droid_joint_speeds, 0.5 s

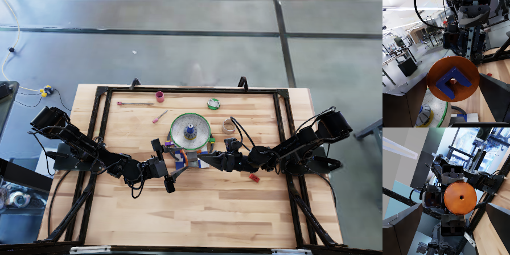R joints 19 91 31 72 22 63, -74 -36 259, 8 98 16, 39 12 -91, 79. L joints -27 90 44 42 -49 21, -72 31 252, 37 -93 -6, -86 -32 -40, 62. Camera -314 6 1024, 42 0 -91, 1 -100 1

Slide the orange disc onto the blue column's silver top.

[0.00, 0.00, 0.00, 0.00, 0.00, 0.00, 0.00, 0.01, 0.07, -0.02, 0.30, -0.01, 0.16, 0.74]
